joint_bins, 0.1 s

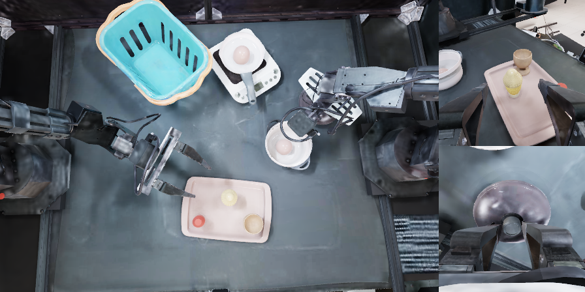R joints -26 -7 47 -16 55 -56, 148 -280 59, 17 -19 -97, 75 66 1, 26. L joints 15 15 53 49 -65 -15, -44 41 113, -49 -85 -18, -86 50 -3, 64. Camera -94 4 739, 20 -2 -98, -4 -100 1

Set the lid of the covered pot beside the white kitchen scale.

128 130 129 128 126 128 59 128 128 128 128 128 128 255
